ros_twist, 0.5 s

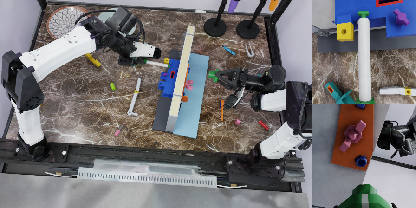R 286 -238 174, 15 99 1, -29 4 96, 45. L 328 39 182, 15 -52 -84, -95 15 -26, 16. Camera -156 -26 926, 39 1 -92, 6 -100 2

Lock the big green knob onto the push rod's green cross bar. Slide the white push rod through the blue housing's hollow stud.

right_twist: {linear: {x: 0.000, y: -0.001, z: 0.000}, angular: {x: 0.00, y: 0.01, z: 0.01}}
right_gripper: {position: 0.034}
left_twist: {linear: {x: -0.005, y: -0.024, z: -0.004}, angular: {x: 0.00, y: 0.01, z: -0.02}}
left_gripper: {position: 0.000}
